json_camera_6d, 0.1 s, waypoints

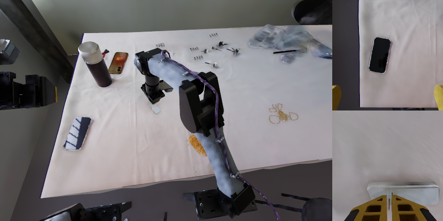R -62 -48 670, -5 51 86, 56 73 -40, 1. L -318 -29 314, -11 7 99, 99 -9 11, 93. Camera 584, 6 -51 -86
{"right": {"position": [-0.062, -0.048, 0.670], "rotation": [0.827, -0.459, 0.325, 0.560, 0.726, -0.399], "gripper": 0.001}, "left": {"position": [-0.318, -0.029, 0.314], "rotation": [-0.096, -0.993, 0.062, 0.990, -0.089, 0.113], "gripper": 0.093}}

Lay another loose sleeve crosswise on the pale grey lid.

{"right": {"position": [-0.062, -0.045, 0.677], "rotation": [0.822, -0.463, 0.331, 0.566, 0.725, -0.392], "gripper": 0.000}, "left": {"position": [-0.318, -0.029, 0.313], "rotation": [-0.096, -0.993, 0.062, 0.990, -0.089, 0.113], "gripper": 0.093}}
